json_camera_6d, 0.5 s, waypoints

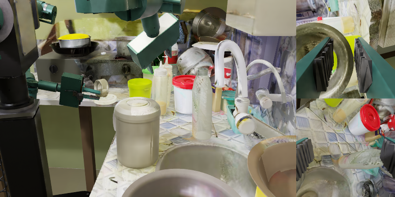R 36 -120 833, 15 35 93, 75 -65 13, 73. L -239 -15 1202, 97 19 14, -23 86 46, 22. Camera 503, 0 -94 -35
{"right": {"position": [0.036, -0.120, 0.833], "rotation": [-0.648, -0.674, 0.355, 0.748, -0.652, 0.125], "gripper": 0.073}, "left": {"position": [-0.239, -0.015, 1.202], "rotation": [0.036, 0.478, -0.877, -0.232, 0.858, 0.458], "gripper": 0.022}}

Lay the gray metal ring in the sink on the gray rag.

{"right": {"position": [0.036, -0.120, 0.833], "rotation": [-0.648, -0.674, 0.355, 0.748, -0.652, 0.126], "gripper": 0.072}, "left": {"position": [-0.277, 0.002, 1.145], "rotation": [-0.128, 0.580, -0.805, -0.166, 0.787, 0.594], "gripper": 0.000}}
